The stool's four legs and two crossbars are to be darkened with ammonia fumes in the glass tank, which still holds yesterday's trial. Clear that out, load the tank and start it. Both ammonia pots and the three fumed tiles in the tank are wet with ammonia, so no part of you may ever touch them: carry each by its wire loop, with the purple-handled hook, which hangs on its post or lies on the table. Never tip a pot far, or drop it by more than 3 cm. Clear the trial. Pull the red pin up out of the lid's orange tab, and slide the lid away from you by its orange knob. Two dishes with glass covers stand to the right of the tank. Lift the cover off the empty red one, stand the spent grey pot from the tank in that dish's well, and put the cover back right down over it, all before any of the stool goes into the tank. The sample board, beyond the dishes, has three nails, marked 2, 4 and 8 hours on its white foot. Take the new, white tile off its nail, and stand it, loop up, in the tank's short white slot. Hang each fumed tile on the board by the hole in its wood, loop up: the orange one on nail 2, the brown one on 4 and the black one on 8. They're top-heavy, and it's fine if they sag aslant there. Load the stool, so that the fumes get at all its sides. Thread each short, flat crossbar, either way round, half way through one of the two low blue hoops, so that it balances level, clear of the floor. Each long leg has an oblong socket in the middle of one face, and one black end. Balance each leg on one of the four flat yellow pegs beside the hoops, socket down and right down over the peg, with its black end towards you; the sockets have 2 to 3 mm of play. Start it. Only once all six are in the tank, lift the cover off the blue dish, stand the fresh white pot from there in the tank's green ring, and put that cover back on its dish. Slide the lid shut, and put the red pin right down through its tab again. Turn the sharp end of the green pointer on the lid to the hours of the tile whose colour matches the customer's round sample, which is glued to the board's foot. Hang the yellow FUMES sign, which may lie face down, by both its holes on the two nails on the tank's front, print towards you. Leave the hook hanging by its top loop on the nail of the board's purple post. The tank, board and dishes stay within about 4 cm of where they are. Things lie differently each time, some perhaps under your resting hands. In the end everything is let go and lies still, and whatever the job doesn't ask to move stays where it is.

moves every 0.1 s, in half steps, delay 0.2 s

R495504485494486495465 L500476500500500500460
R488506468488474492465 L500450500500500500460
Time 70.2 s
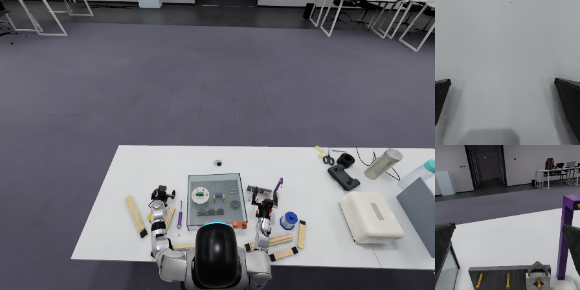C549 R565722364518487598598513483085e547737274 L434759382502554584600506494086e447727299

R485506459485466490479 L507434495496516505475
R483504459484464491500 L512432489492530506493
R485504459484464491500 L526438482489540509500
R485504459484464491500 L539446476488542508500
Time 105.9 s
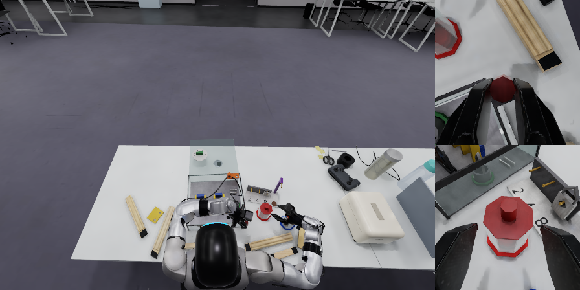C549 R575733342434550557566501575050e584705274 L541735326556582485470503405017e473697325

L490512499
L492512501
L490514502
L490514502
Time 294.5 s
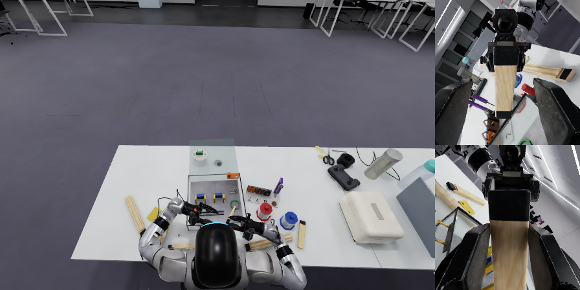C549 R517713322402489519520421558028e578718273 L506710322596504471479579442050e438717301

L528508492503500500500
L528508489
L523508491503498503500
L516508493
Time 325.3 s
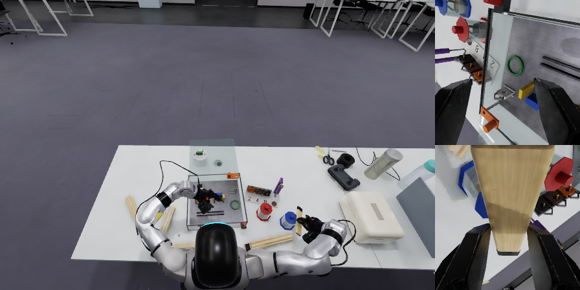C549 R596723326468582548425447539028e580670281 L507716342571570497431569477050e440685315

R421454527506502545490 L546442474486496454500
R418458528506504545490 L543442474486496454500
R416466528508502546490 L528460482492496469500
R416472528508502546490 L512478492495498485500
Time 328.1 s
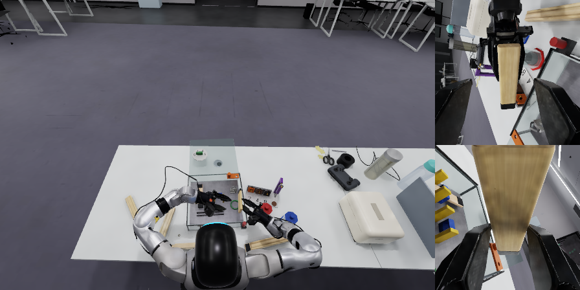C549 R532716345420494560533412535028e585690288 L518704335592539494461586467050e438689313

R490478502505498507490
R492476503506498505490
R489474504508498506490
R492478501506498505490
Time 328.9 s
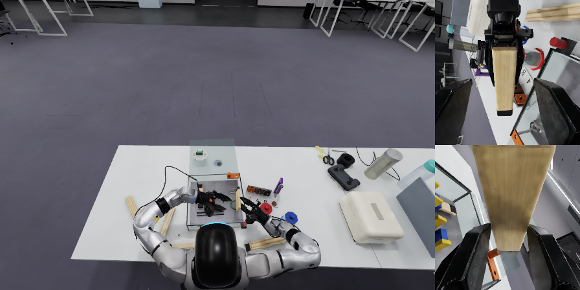C549 R530713346421489560537413533028e585692288 L518704335592539494461586467050e438689313

hold
hold
L517508501501502498500
L533514502
L529514503
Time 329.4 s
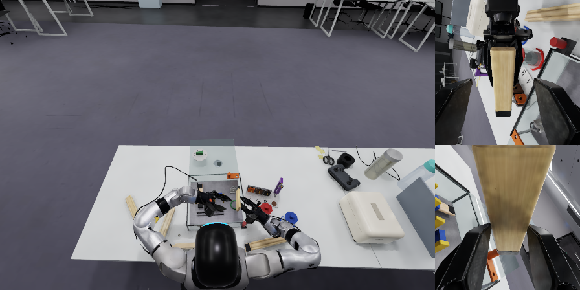C549 R530713346421489560537413533028e585692288 L518704335592539494461586467050e438689313

L522516508500498500500
L523514507
L523514507
L518514507
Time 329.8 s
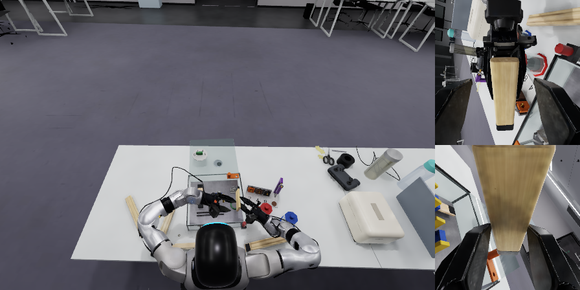C549 R530713346421489560537413533028e585692288 L523705334592537492462587467050e441691316

L512510505
L512510505
L513510503
L516510503
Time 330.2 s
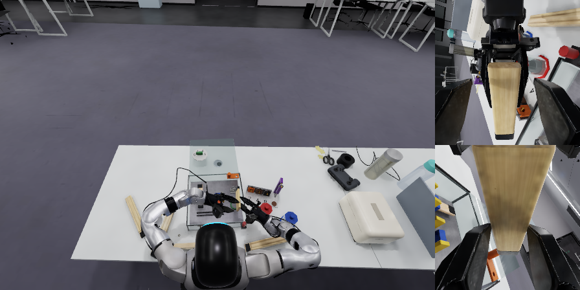C549 R530713346421489560537413533028e585692288 L526707335592537492462586467050e443692317

L516508503
L510506503
L505504504
hold
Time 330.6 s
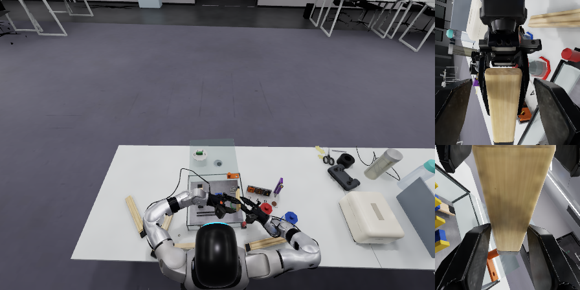C549 R530713346421489560537413533028e585692288 L529708335592537492462586466050e445693318

hold
L502500501503500500460
L502500501503500500460
L502500501503500500465
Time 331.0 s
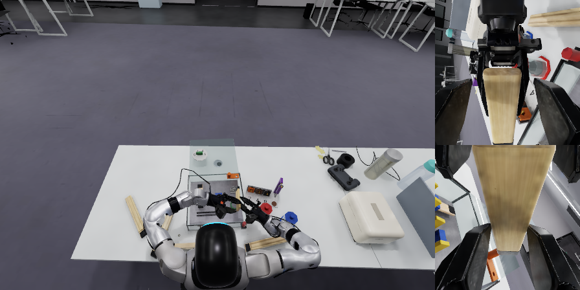C549 R530713346421489560537413533028e585692288 L529709335592537492462586467043e445693318

L500500500502502501473
L500498500500502500473
L500500500500500500473
hold
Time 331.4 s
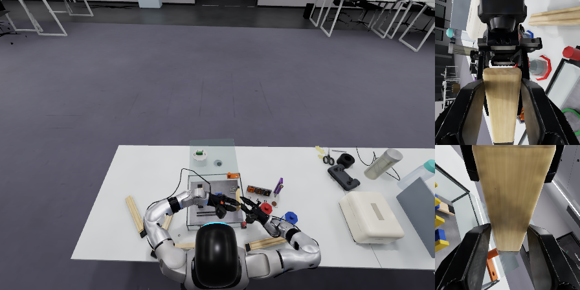C549 R530713346421489560537413533028e585692288 L529709335592537492462587467028e445693318

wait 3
R500500497500498500522
R500500497500498500522
R501500498500500500517
hold
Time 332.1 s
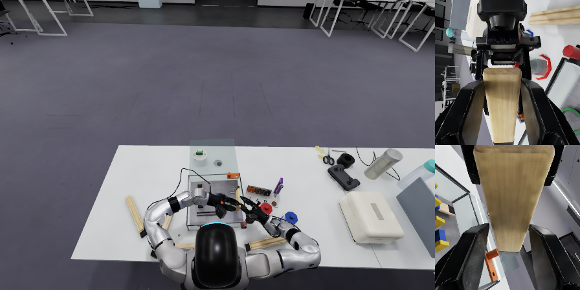C549 R530713346420489559537413533038e585692288 L529709335592538493462587467028e445693319

hold
hold
hold
hold
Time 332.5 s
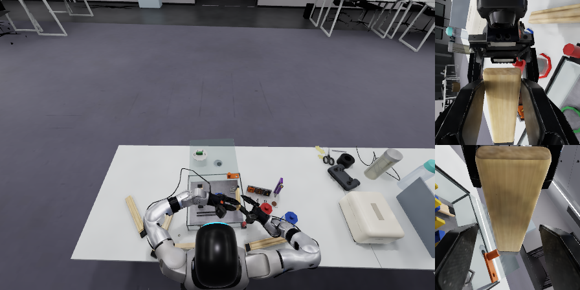C549 R530713346420488559538413533048e585692288 L529709336592538493462587467028e445693318

hold
R515502489
R528504479
R532506475
R520502483
R516502487
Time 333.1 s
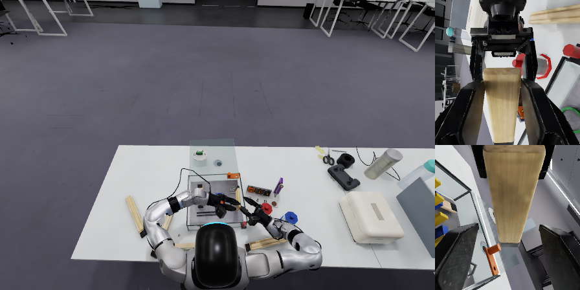C549 R533714344421489560537413533048e585691287 L529709335592538493462587467028e445693318

R516502487
R519502487
R516502487
R515502489
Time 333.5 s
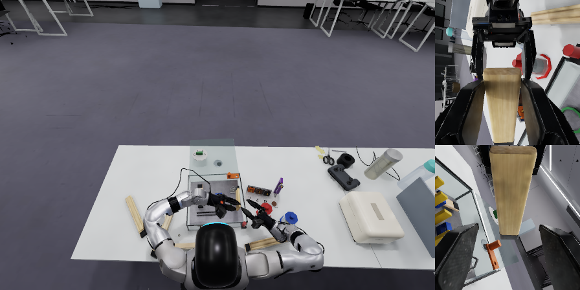C549 R536714341421488560537413533048e585689286 L529709335592538493462587467028e445693318

R513502490
R515502492
R511504493
R508502497
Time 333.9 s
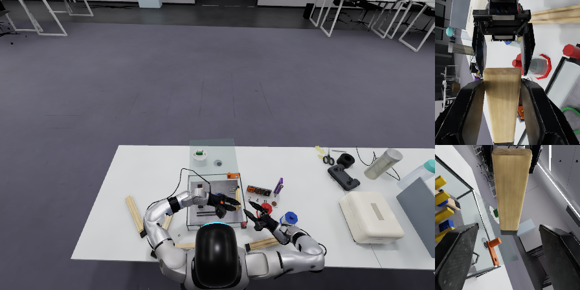C549 R539714339421488560538413533048e585688285 L529709335592538493462587467028e445693318

R504502498
hold
hold
hold
